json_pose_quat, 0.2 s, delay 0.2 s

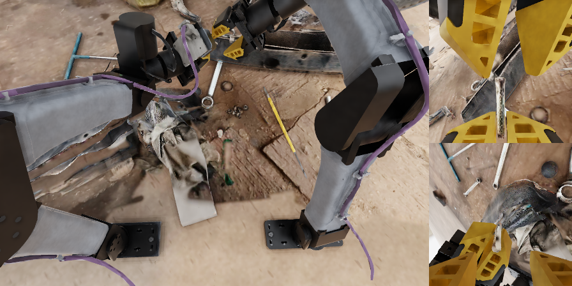R 438 -33 224, 6 73 -69, -33 -63 -70, 38. L 435 10 200, 61 -72 -31, -77 -47 -43, 4. Camera 59 4 584, 33 -3 -94, -3 -100 2
{"right": {"position": [0.438, -0.033, 0.224], "rotation": [0.395, -0.903, 0.165, 0.039], "gripper": 0.038}, "left": {"position": [0.435, 0.010, 0.200], "rotation": [0.117, 0.637, -0.500, 0.574], "gripper": 0.004}}

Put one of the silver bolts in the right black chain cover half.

{"right": {"position": [0.444, -0.017, 0.211], "rotation": [0.395, -0.902, 0.172, 0.029], "gripper": 0.040}, "left": {"gripper": 0.000}}
